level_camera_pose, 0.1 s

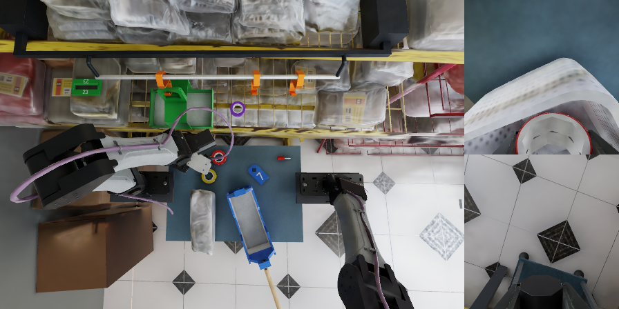R 167 674 -485, 9 96 -25, -95 1 -32, 22. L -181 805 100, -16 98 8, -42 1 -91, 36. Camera 775, -2 99 13, 100 2 0
R542669129509596475405501468022 L455701275484598508458501409036

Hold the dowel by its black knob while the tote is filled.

R542669129509596475405500468020 L455701275484598508458501409050
